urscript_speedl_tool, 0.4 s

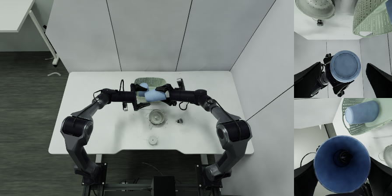R 62 807 467, -84 42 34, 33 90 -30, 74. L -13 818 454, 90 40 19, -17 -8 98, 85. Camera 1015, -1 88 48, 100 1 0

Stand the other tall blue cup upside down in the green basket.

speedl(in_tool([0.000, 0.000, 0.000, 0.00, 0.00, 0.00]), a=5) # right
rq_move(169) # right
speedl(in_tool([0.000, -0.001, 0.030, 0.01, -0.01, 0.00]), a=5) # left
rq_move(36) # left
